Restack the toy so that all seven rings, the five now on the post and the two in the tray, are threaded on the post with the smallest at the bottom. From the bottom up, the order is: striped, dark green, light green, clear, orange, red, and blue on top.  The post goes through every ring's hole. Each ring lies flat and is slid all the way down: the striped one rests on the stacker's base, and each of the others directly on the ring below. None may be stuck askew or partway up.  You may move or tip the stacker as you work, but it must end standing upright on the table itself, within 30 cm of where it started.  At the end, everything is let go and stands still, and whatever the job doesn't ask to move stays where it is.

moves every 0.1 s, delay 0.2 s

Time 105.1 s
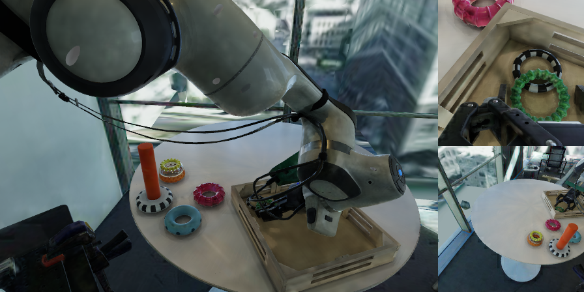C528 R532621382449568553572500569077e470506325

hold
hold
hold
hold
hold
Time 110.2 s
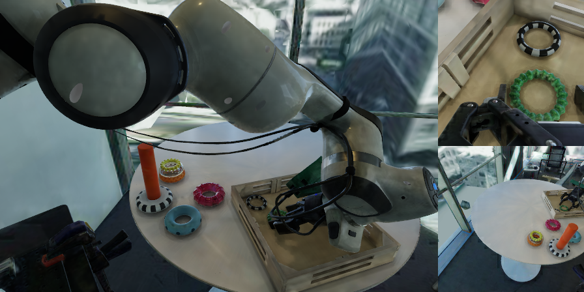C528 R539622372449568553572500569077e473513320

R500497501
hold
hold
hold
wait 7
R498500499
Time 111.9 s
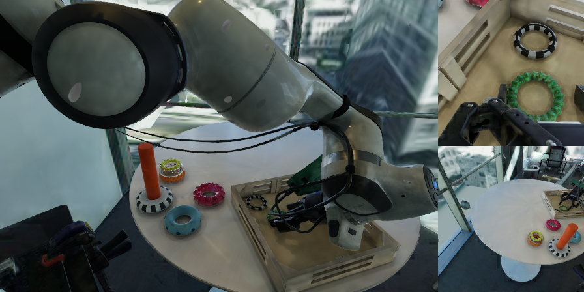C528 R540621373450568553573500569077e472512320

hold
R500491501
R500482501
R492481509
R483483516500501500500
R476491522499502500500
R475498523499503500500
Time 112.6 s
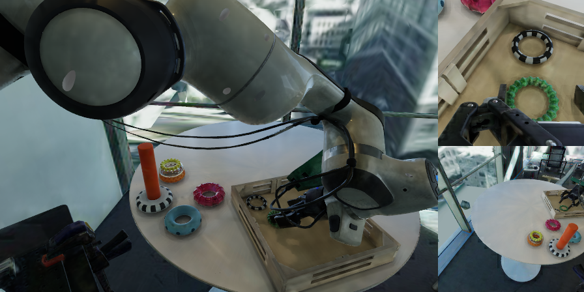C528 R540617374450568554573499568077e472509320

R476500522499503501500
R481500517500504501500
R486500513500504501492
R490499510500504500492
R493499509500504500494
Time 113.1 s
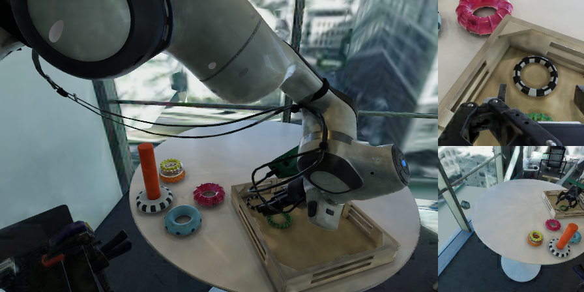C528 R531617382450568554574500568076e468501324

R494498509500503500500
R495498509501503500500
R495499509501503500500
R497499508
R499499506
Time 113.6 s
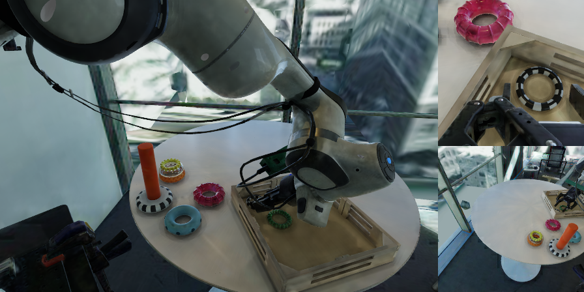C528 R528617384451568554575500566068e467498325

R501499504
R502499503
R503499503
R503499502
R502500501
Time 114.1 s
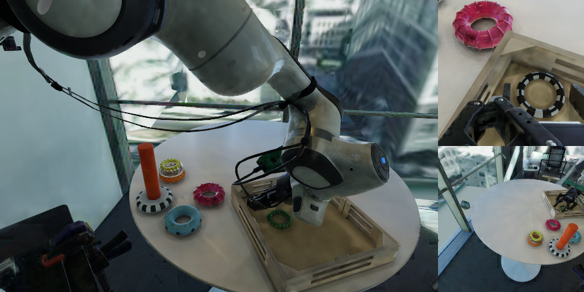C528 R527617386452568555576500565068e466497326

hold
hold
hold
hold
hold
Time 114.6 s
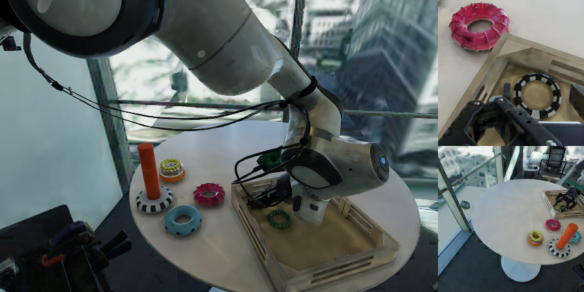C528 R527616386453568556577500564068e466497326

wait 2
R499503502
R499506503
R498509504
R498511505
R498512505
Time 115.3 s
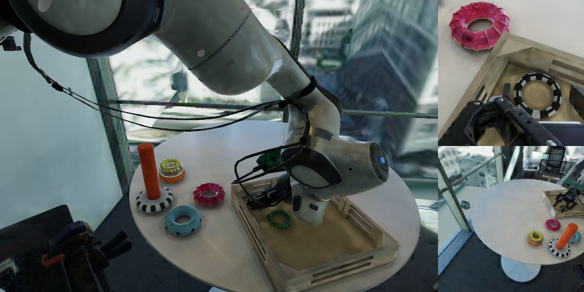C528 R527617386453568556576500565068e466497326

R499514505
R499515505
R499514505
R500512504
R501509503
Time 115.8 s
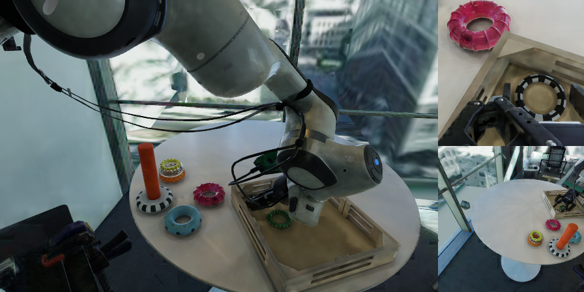C528 R526619387453568555576501564068e466498327

R502507503
R502506503
R502506503
R502505503
R502504503
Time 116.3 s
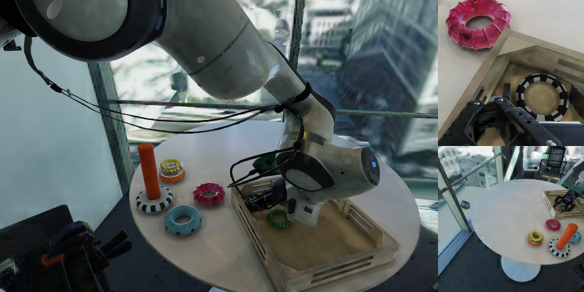C528 R525620388453568555576501565068e466499328

R503502503
R504500502
R504499501
R503499500
R502499499
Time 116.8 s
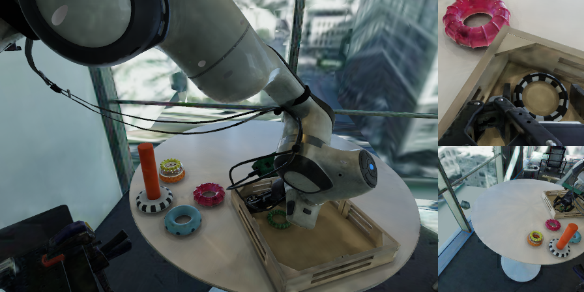C528 R525622388453568556576500565068e466500328

hold
hold
hold
R498499500
R498499500
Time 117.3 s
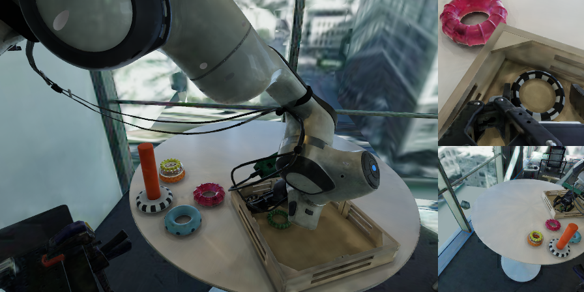C528 R527622388453568556577499564068e467500327

R498499500
R498499499
R498499499
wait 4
R500500499499500500480
R500500499499500500480
R500500499499500500484
R500500499499500500488
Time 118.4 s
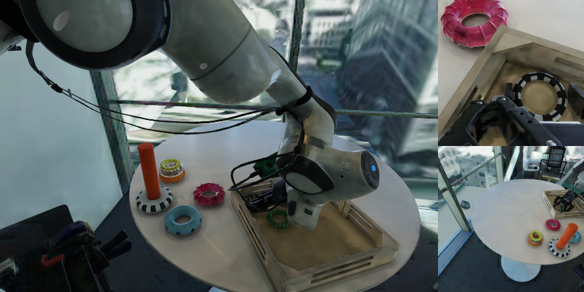C528 R526621389453568556576500565063e467500327

R500500499499500500488
R500500499499500500488
hold
hold
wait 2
R502491496
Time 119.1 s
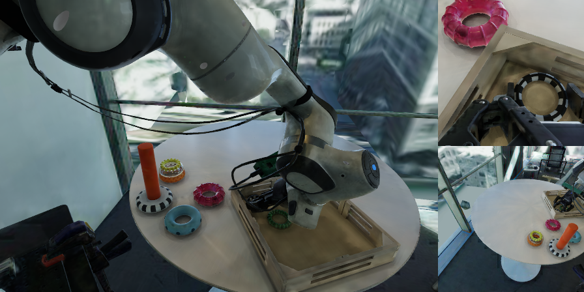C528 R526621388453568556576500565061e467500327

R505481493
R506467492
R506454492
R495439495
R482430497
R460432499501499501490
R442437500501498501490
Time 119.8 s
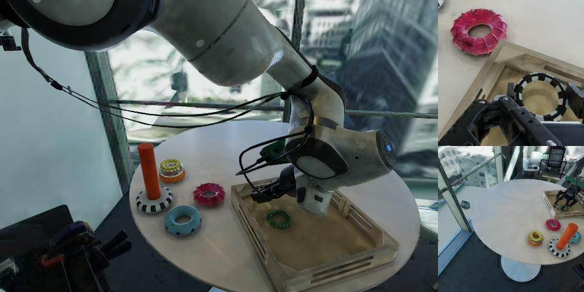C528 R529610387453569555576500565061e464494326

R429444502500497500490
R441462501
R439464501
R439464500500499499490
R433460500
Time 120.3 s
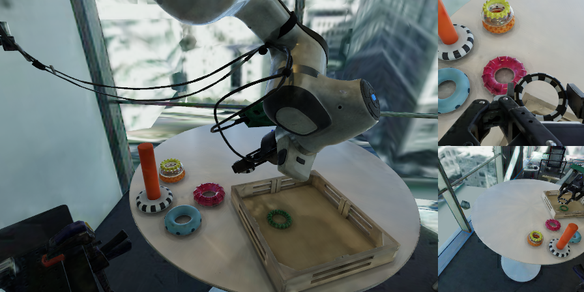C528 R514589389449567554573501568061e453474324

R429455501500499498490
R427453502500499497490
R430460501500499497490
R435469500500500497490
R440478498500500497490
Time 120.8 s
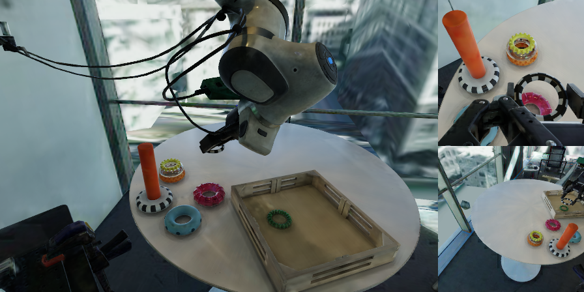C528 R492574390446567552571502571061e437460321

R456488497500501497490
R457495497500501497490
R456500499500502497490
R451502501500502498490
R459501502501502498490
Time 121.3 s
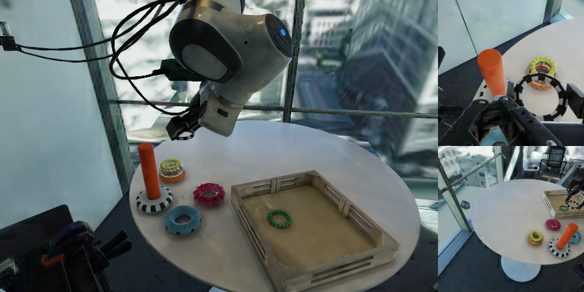C528 R475567390446567550569502572061e423451315

R462501503501503498490
R467501502502503497490
R470502502502504498490
R473502502502503498490
R477501502502503497490
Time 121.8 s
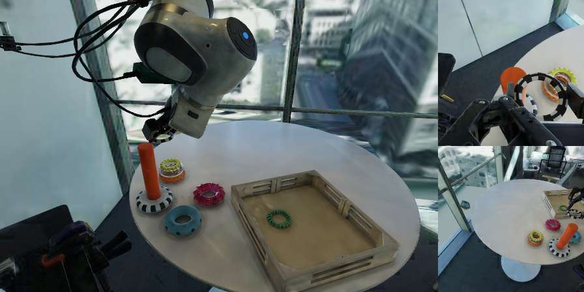C528 R461569391445568549568503573061e416448312

R484500502502503497490
R487501502502503497490
R488502502502503497490
R488503502502503498490
R488504503502502498490
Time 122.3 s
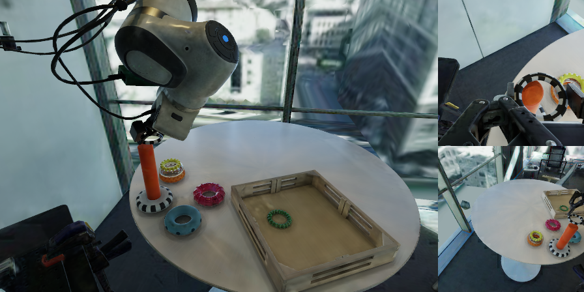C528 R455570391446568549569503572061e412447311

R488504503502502498490
R490503503503502497490
R492502503503502497490
R494500502503502497490
R496499502503501497490
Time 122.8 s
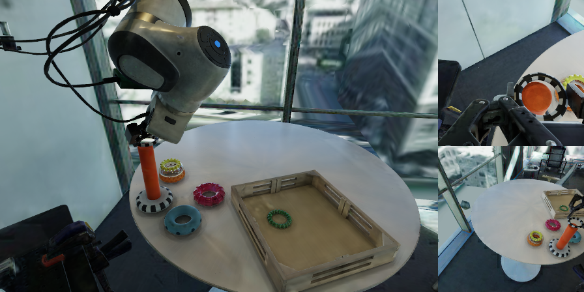C528 R452572391445568549569504572061e411447311

R497499502503501497490
R497499502503501497490
R497499502503501497490
R497499501502501497490
R497499500
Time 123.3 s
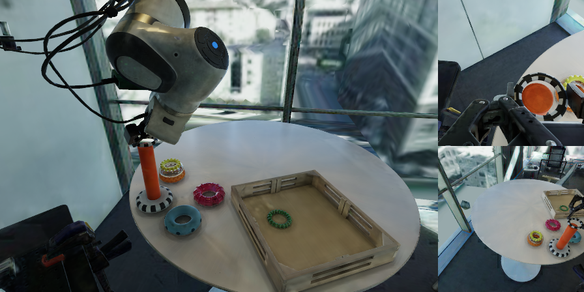C528 R452572391446568550570503571061e411447310

hold
hold
hold
hold
R501501501
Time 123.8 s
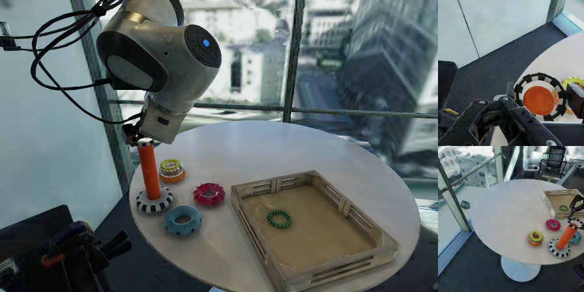C528 R451571391448568551570500571061e409446309

R501501501
R501501501
R501501501
R501501501
R501502501
R501502501
R501503501
R501504501
R501504502
R500504502
R500504502
R500504501
R501505501
R501506501
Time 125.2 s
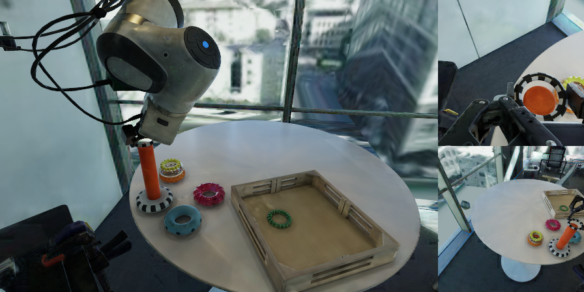C528 R450572391448568551571500571061e409446309

R501507501
R501509501
R501510501
R501511501
R501509501
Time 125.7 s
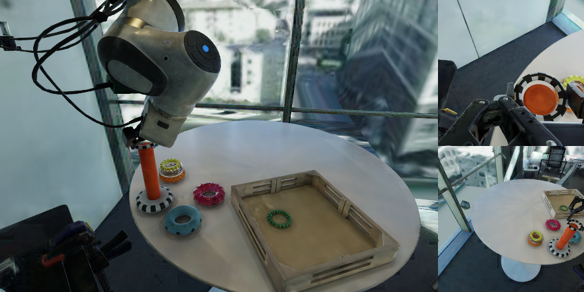C528 R450574391448568551571500571061e410447310

R501506501
R501503501
R501502501
hold
hold
